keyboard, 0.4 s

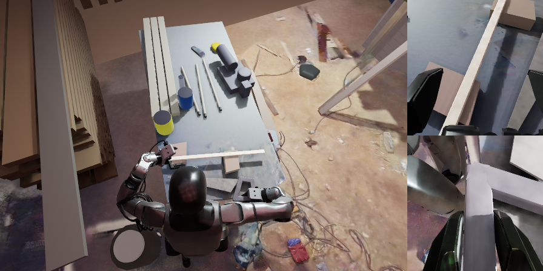R 214 1051 222, -76 65 -2, -1 1 100, 24. L -105 924 394, 76 55 36, 41 3 -91, 82. Camera 1073, 1 88 48, 100 -1 0

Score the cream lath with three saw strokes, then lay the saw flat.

R> d11 r16 s7 i4 e1 x24
